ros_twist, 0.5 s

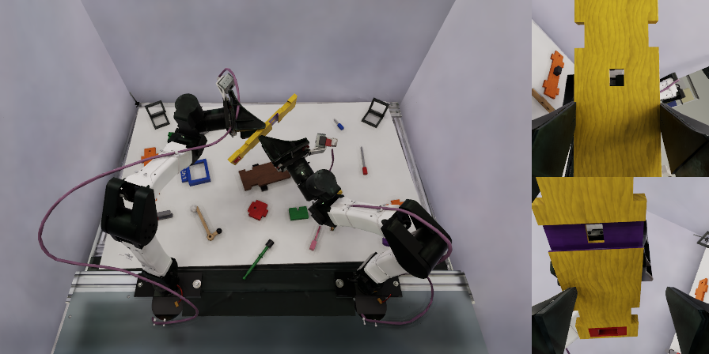R 313 0 312, 78 52 34, 44 -7 -90, 94. L 340 14 349, 10 -99 9, -48 3 88, 84. Camera -184 -1 961, 51 1 -86, 0 -100 -1

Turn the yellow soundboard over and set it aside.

right_twist: {linear: {x: 0.005, y: 0.008, z: 0.003}, angular: {x: 0.00, y: 0.01, z: 0.00}}
right_gripper: {position: 0.094}
left_twist: {linear: {x: 0.000, y: 0.000, z: 0.000}, angular: {x: -0.01, y: 0.00, z: 0.03}}
left_gripper: {position: 0.044}
